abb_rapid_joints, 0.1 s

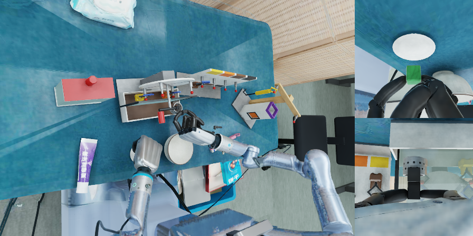R joints 53 -101 7 -69 -113 55 -77, 397 13 120, 82 12 -56, -14 99 0, 17, tips -6 99 109, -24 113 138, -25 80 84, -39 82 69, -57 80 61. L joints -32 -81 1 -117 56 59 55, 256 132 55, -30 -52 -80, 87 -49 0, 17, tips 24 95 110, 55 110 137, 46 80 85, 53 84 62, 67 80 48. Camera 347 493 797, 4 -56 -83, -4 -83 55
T_ROB_R: MoveAbsJ [52.5,-100.7,6.9,-68.8,-112.8,54.9,-77.4], vmax, fine, tool0;
T_ROB_R: g_MoveTo 16.6;
T_ROB_R: Set_thumb [-5.8,99.3,109.2];
T_ROB_R: Set_index [-24.2,112.9,138.1];
T_ROB_R: Set_middle [-24.7,80.4,83.7];
T_ROB_R: Set_ring [-39.1,81.8,69.0];
T_ROB_R: Set_little [-56.6,79.6,61.5];
T_ROB_L: MoveAbsJ [-32.0,-81.0,1.3,-116.9,55.9,58.7,55.2], vmax, fine, tool0;
T_ROB_L: g_MoveTo 17.3;
T_ROB_L: Set_thumb [24.1,94.8,110.4];
T_ROB_L: Set_index [54.8,109.8,137.1];
T_ROB_L: Set_middle [46.2,79.9,84.7];
T_ROB_L: Set_ring [53.2,84.3,62.1];
T_ROB_L: Set_little [66.8,80.4,48.4];

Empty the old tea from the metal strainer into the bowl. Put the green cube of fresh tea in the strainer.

T_ROB_R: MoveAbsJ [50.2,-98.9,7.1,-74.8,-111.9,53.6,-82.2], vmax, fine, tool0;
T_ROB_R: g_MoveTo 0.0;
T_ROB_L: MoveAbsJ [-32.0,-77.0,3.0,-115.1,66.6,54.6,49.3], vmax, fine, tool0;
T_ROB_L: g_MoveTo 0.0;
T_ROB_L: Set_index [54.8,109.7,137.0];
